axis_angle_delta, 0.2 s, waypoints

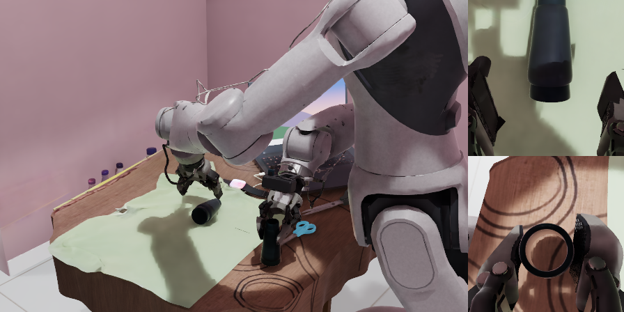R 194 169 85, 4 78 -62, 100 -4 0, 37. L 428 46 88, 3 -44 -90, -100 -6 -1, 78. Camera -241 1241 817, 40 -82 -42, -90 -44 0

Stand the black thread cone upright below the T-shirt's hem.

right position: 0.0 0.0 -0.2; rotation: 0.79 0.29 -0.54 0.8; gripper: 1.8
left position: -0.1 -0.5 -0.3; rotation: 0.54 0.26 -0.80 1.2; gripper: 7.8
